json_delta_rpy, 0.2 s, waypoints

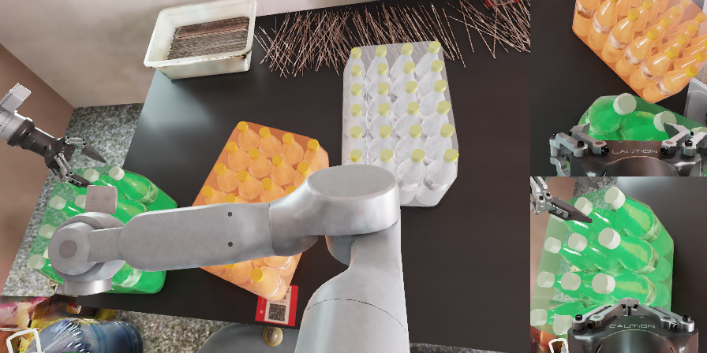R 297 274 256, 23 53 -82, 17 -85 -50, 0. L 448 358 271, -13 -51 -85, -87 -35 34, 101. Camera 154 -211 858, 43 23 -87, 11 -97 -21

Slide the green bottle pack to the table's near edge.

{"right": {"position": {"x": -12.0, "y": 2.9, "z": 2.1}, "rotation": {"roll": 0.5, "pitch": 0.4, "yaw": 0.8}}, "left": {"position": {"x": -19.5, "y": -0.8, "z": -4.2}, "rotation": {"roll": -0.8, "pitch": 2.1, "yaw": -1.0}}}
